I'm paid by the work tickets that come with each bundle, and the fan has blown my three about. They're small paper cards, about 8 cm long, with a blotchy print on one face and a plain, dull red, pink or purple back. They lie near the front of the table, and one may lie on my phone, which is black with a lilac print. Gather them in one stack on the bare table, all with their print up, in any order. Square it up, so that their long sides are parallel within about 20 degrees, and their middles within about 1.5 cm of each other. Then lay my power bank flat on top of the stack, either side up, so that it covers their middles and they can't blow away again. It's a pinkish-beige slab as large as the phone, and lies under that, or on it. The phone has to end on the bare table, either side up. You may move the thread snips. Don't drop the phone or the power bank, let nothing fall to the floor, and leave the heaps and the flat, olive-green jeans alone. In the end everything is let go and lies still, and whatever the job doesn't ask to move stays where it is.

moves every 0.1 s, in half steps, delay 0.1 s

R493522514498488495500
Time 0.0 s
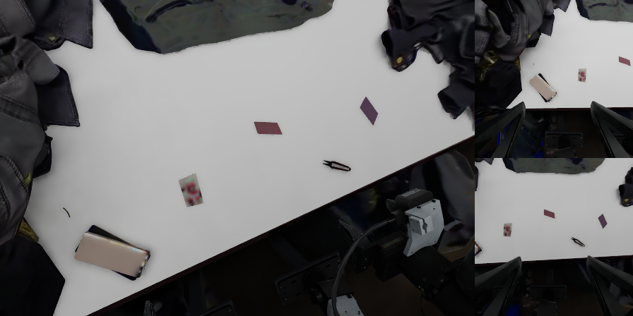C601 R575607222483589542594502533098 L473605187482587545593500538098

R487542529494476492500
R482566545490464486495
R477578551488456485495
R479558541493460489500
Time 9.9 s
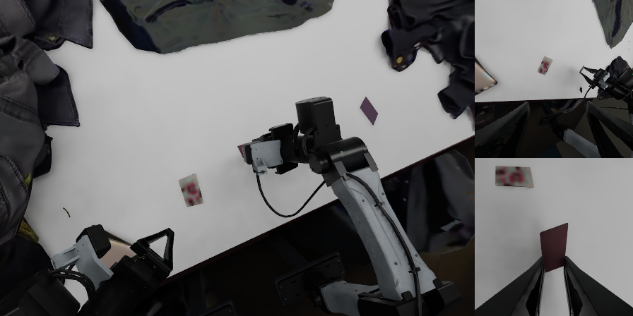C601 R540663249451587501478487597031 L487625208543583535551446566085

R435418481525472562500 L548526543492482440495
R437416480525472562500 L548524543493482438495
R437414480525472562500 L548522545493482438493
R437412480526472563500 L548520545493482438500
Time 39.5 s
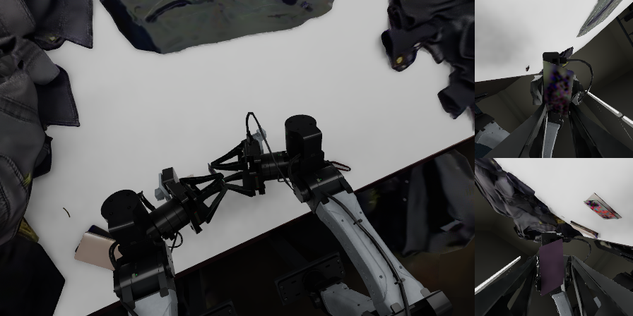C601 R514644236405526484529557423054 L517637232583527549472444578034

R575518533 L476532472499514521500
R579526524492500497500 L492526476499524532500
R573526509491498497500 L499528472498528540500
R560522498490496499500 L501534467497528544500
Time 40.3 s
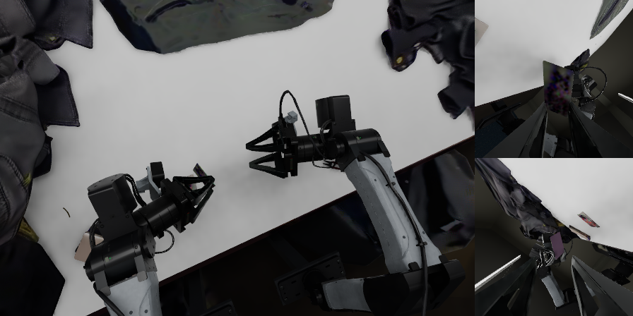C601 R532644245405527486528561426054 L512643230579550535507435576034

R510514491489498500500 L499542466493532549500
R507514492489500500500 L496544464493530550500
R506514496489500500500 L495544466493530550500
R505516498487502500500 L494544468494530551500
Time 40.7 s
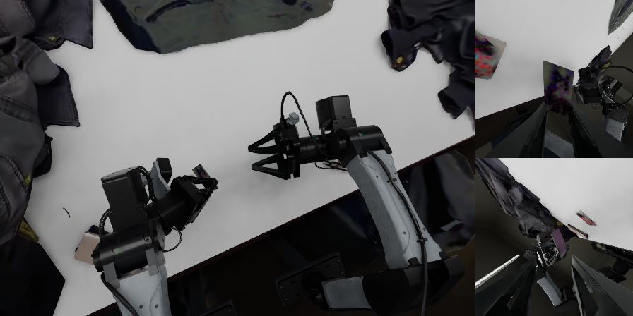C601 R533644244405527484529561426054 L513647228571566525533438571034

R505516498487502500500 L492542469494530551500
R505514498489502500500 L489544471494530551500
R505508498492502499500 L487542472496530552500
R503504499 L486540474496530552500
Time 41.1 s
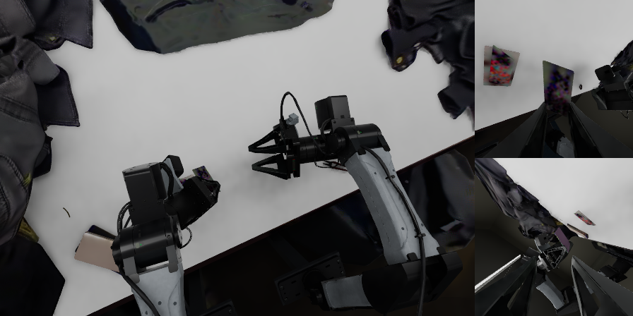C601 R533645244405526484529558424054 L514652226557580517557447563034

L486540474498530552500
L483538475498528552500
L483538477500528553500
L480538474499528555500
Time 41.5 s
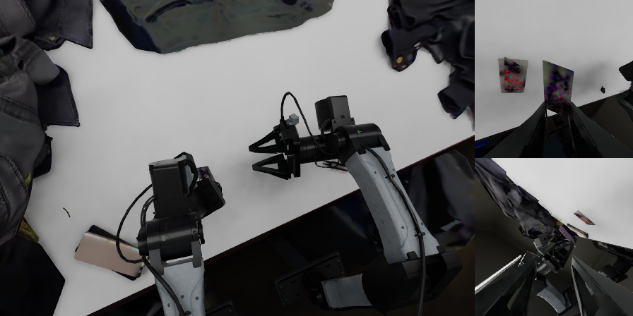C601 R534645244405526484529557423054 L514657225540591510576461551034

L480534474502528554500
L478520477502520541500
L477510481503518539500
L476502485505516538500
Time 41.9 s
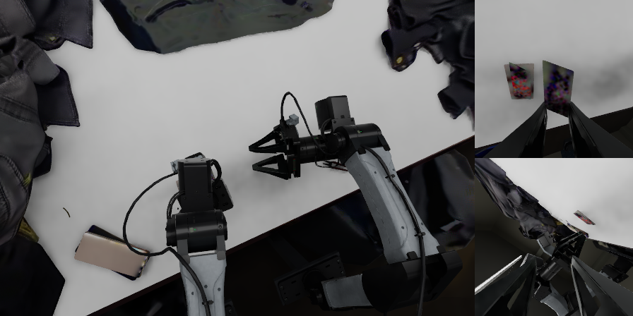C601 R534645244405526484529557423054 L515664223523597506589477540034

L478502484505516538500
L481504481504518537500
L481504482505518538500
L478502484504516536500
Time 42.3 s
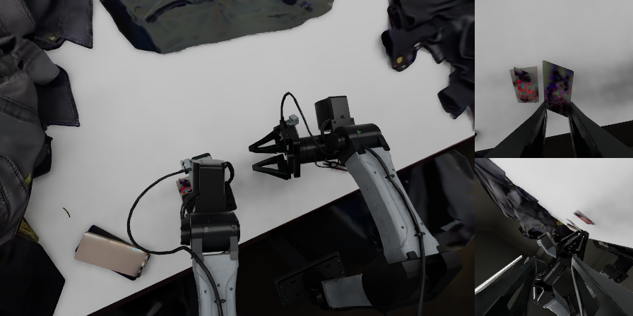C601 R534646244405526484529556423054 L514666222510599507594489531034

L480496484503510527500
L481488489503504520500
L481486489503500514500
L481486487502500511500
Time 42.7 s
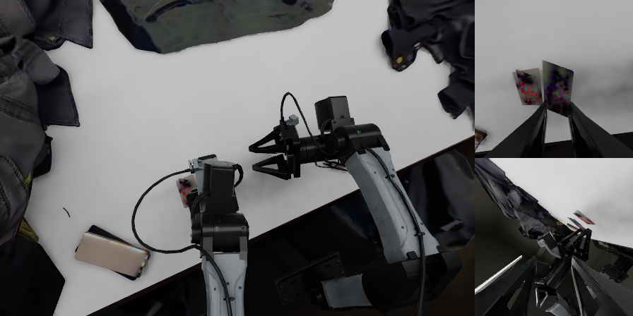C601 R534646244405526484529556423054 L514668222502600507597497525034

L485486484500500511500
L486486485500500511500
L488486485499500508500
L493492489
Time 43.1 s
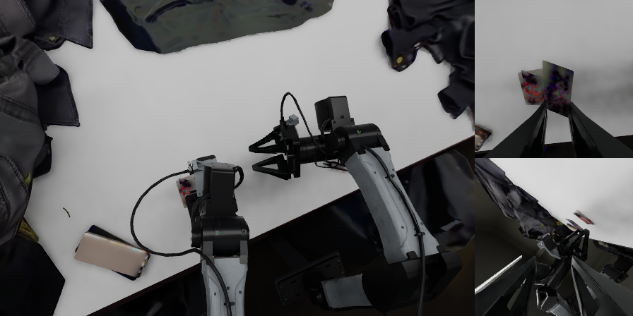C601 R534646244405526484529556423054 L513667221498600509597499525034

L497500490
L499504491
L500504494
L501502498
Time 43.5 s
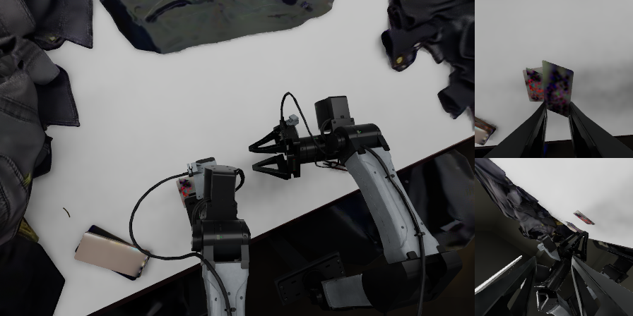C601 R534646244405526484529557423054 L512666220496600508597501525034

hold
hold
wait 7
L486510493
L468518482
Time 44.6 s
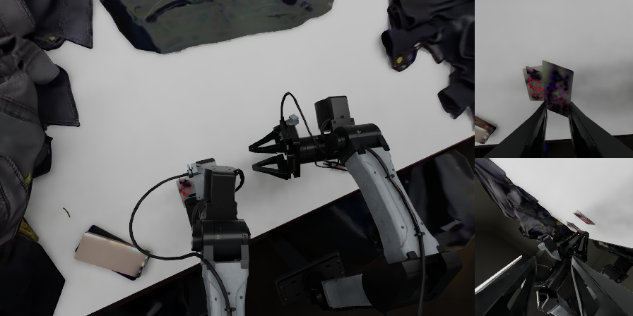C601 R534646244405526484529557423054 L512666220496600508597502524034

L473520482
L464520481
L468516489
L470516489507500498500
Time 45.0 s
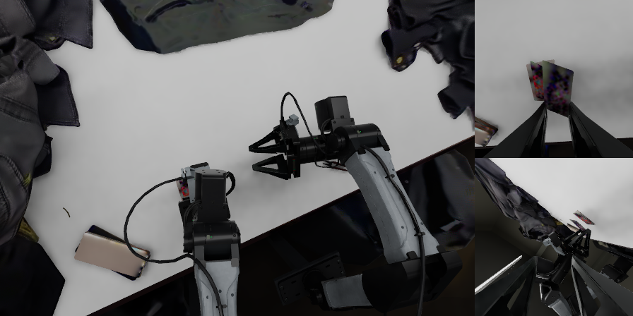C601 R534646244405526484529557423054 L508670216496600505597502524034

L472514488
L479510494
L484510496
L487510500
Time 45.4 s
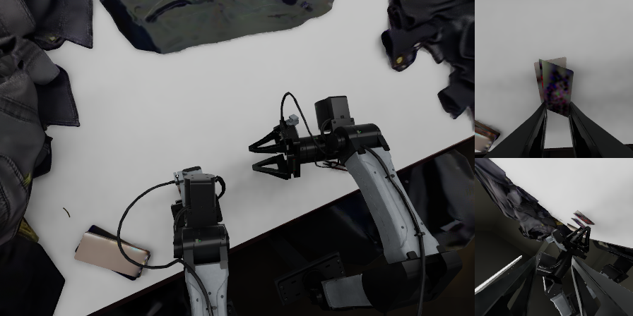C601 R534646244405526484529557423054 L504673214496600506597503524034

L490514499
L490514499
L491518497
L491514497
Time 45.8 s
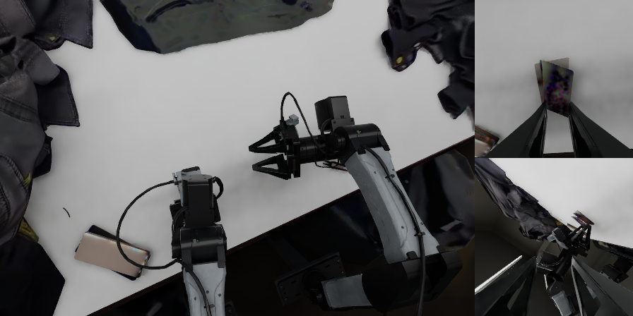C601 R534646244405526484529557423054 L504675214496600507597502523034

L492510497
L492506497
L493506495
L494506494
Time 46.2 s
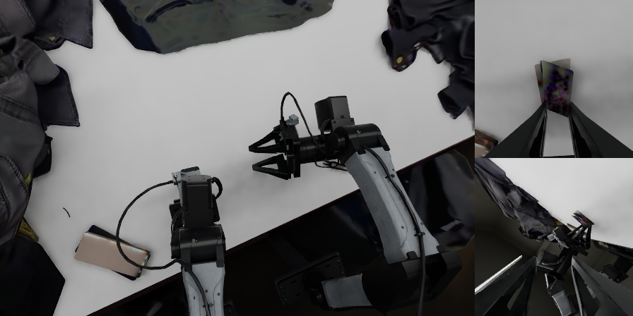C601 R534646244405526484529557423054 L503675214496600508597502523034

L494506494
L495504496
hold
hold
